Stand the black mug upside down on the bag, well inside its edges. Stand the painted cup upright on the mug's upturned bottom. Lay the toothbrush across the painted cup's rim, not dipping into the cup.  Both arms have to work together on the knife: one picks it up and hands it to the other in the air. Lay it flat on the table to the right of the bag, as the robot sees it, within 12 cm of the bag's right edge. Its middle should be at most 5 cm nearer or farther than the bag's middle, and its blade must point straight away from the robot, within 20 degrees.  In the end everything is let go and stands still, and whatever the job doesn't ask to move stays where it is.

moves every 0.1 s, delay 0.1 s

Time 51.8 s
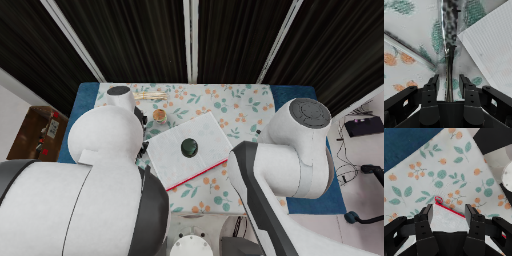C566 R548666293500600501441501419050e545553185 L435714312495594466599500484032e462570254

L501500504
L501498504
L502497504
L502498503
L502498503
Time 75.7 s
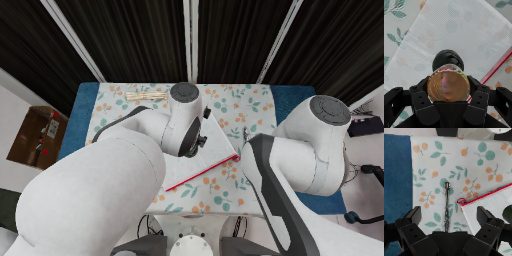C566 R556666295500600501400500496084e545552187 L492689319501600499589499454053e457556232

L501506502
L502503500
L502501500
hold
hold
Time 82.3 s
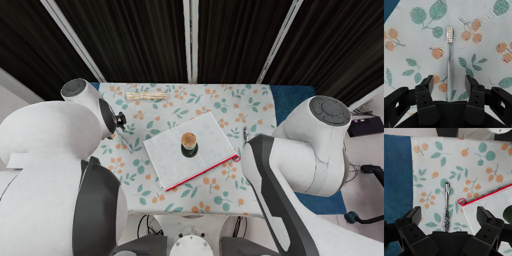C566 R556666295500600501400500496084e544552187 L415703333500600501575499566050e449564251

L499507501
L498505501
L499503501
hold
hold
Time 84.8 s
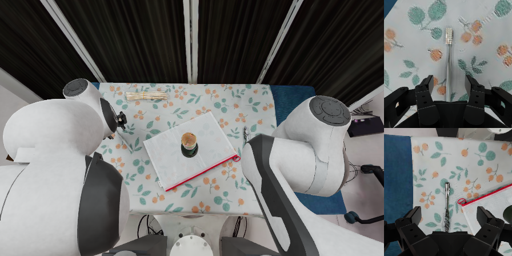C566 R556666295500600501400500496084e544552187 L415705334500600500574500567049e449565253

L501521499500498500488
L500522501
L497523504
L494523505
L494522505
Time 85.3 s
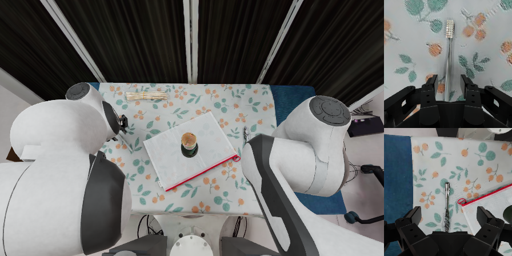C566 R556666295500600501400500496084e544552187 L417708332502600499572499569036e450566254

L493521506501502502500
L494520507501502502500
L494517508501503502500
L494514508501503502500
L494512508501503502500
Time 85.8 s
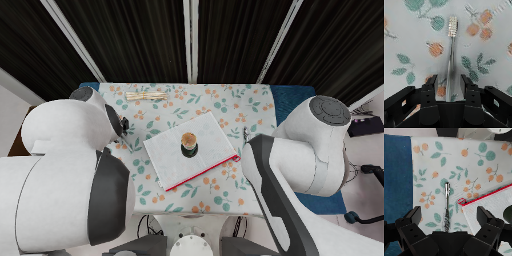C566 R556666295500600501400500496084e544552187 L417712331501600499571500570036e450568257

L494511509501503502500
L494510509501503501500
L494511509501503501500
L495512508
L496511506
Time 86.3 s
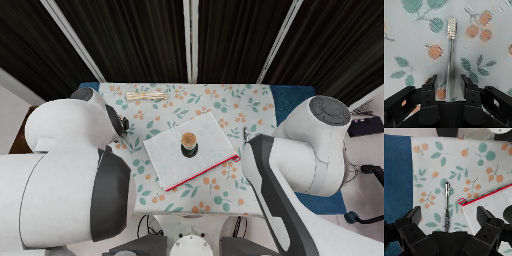C566 R556666295500600501400500496084e544552187 L416713332501600500572499569036e450569258

L498508504
L500503503
L500500502
L501498502
L500498501
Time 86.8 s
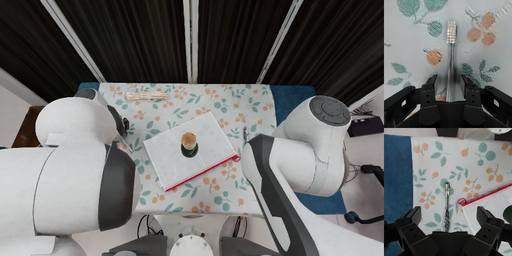C566 R556666295500600501400500496084e544552187 L415716333500600500573500568036e451572260

L500498501
hold
hold
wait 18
L501500498500500500464
L501500498500500500464
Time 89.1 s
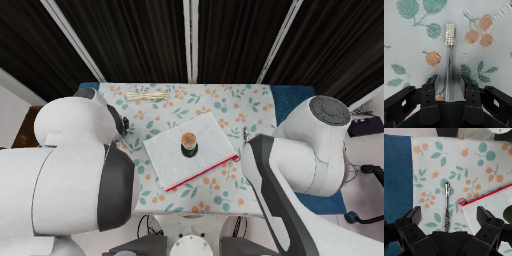C566 R556666295500600501400500496084e544552187 L415716334500600500573500568035e451571260

L501500498500500500466
L501500498500500500481
L501500498500500500491
L501500499500500500490
L500500499500500500490
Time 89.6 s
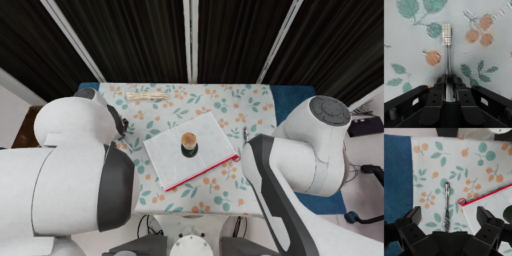C566 R556666295500600501400500496084e544552187 L415716334500600500573500568009e451571260

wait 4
L500489500
L500478500
L501456500
L502437498
L511424494
L520419491
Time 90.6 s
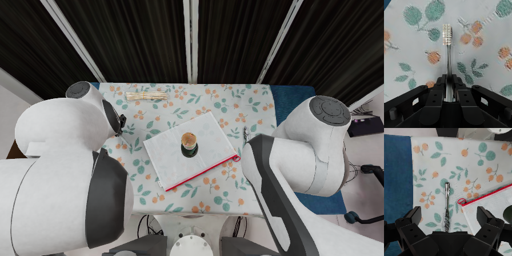C566 R556666295500600501400500496084e544552187 L415705335500600501574499567009e449566253

L537427486
L550437483
L554458482498498501490
L552474482498498501490
L546485484498497502490
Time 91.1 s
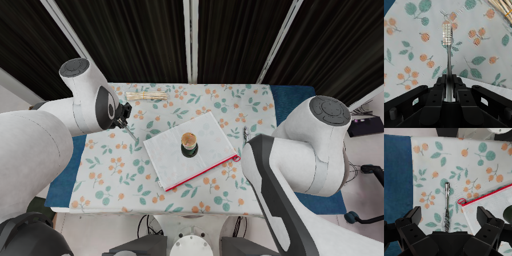C566 R556666295500600501400500496084e544552187 L431681333502600501574497567009e442554234

L528493488498497503490
L527496490499497504490
L530496491499498504490
L537495491499498504490
L530495493499498503490
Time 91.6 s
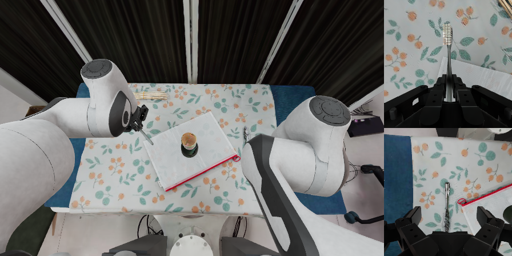C566 R556666295500600501400500496084e544552187 L446678328503600500574498567009e440552228

L531495493499497503490
L532495492499497504490
L536495491500497504490
L529495493500498504490
L531495492500498504490
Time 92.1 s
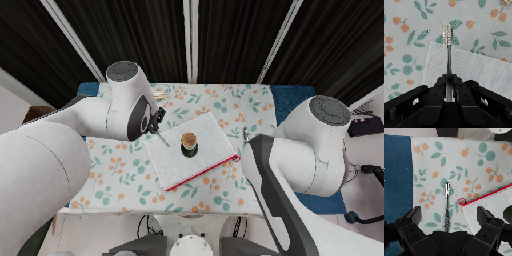C566 R556666295500600501400500496084e544552187 L461677326503600500574498567009e441552227

L532495493500497504490
L536495492500497504490
L528495494500497504490
L530495495500498504490
L530495497500497504490
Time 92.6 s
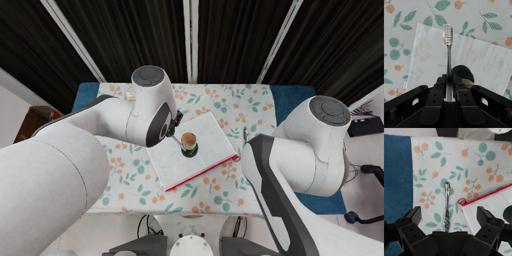C566 R556666295500600501400500496084e544552187 L476677322503600500574497567009e443552226

L531495498500497504490
L530496499500497504490
L519497502499497504490
L512504504499497504490
L507509506499496504490
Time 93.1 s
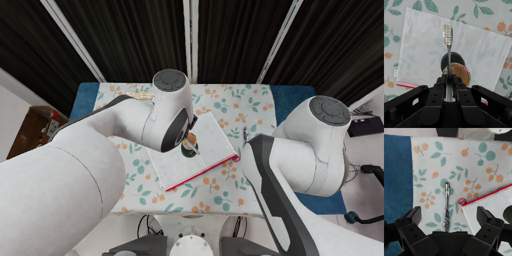C566 R556666295500600501400500496084e544552187 L487676319504600500575497566009e445552225

L506514507499496504490
L508516507499496504490
L508516508500496504490
L509516509501496504490
L508515510501496504490
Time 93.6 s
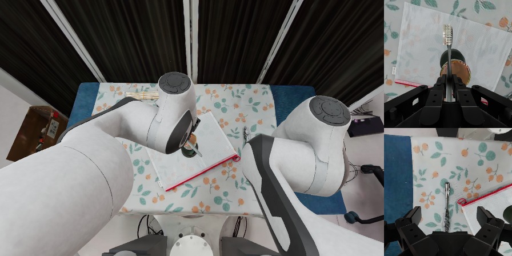C566 R556666295500600501400500496084e544552187 L489678318503600499575498566009e447552226

L508514509501496504490
L508513509500496503490
L506510510500496503490
L504508511500496503490
L503506511501497503490
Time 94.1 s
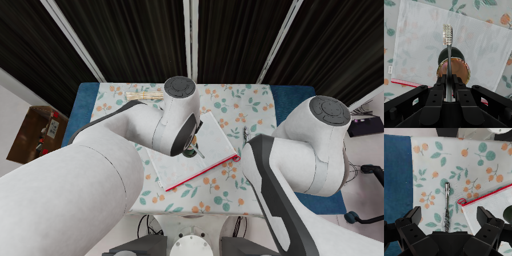C566 R556666295500600501400500496084e544552187 L491681317503600499575499566009e449553227

L503505511501497503490
L502505511501497503490
L502505511501497503490
L502506510501497503490
L502505508500498503490
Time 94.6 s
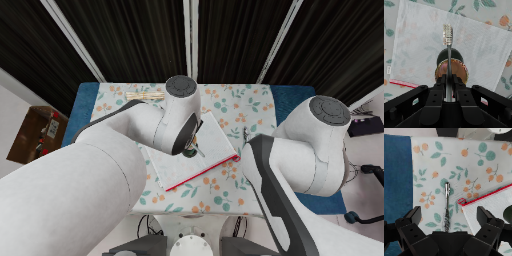C566 R556666295500600501400500496084e544552187 L492681318502600500574499567009e451554228

L500504505
L499501502
L498499500
L496499498
L495499497
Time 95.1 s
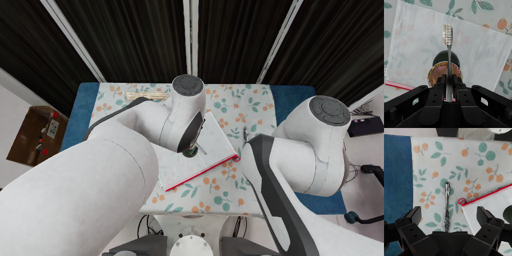C566 R556666295500600501400500496084e544552187 L493683321500600500573500568009e454555230

L496499497
L497499496
L498499496
L499498496
L499498496
L499498497
L499498497
L499498497
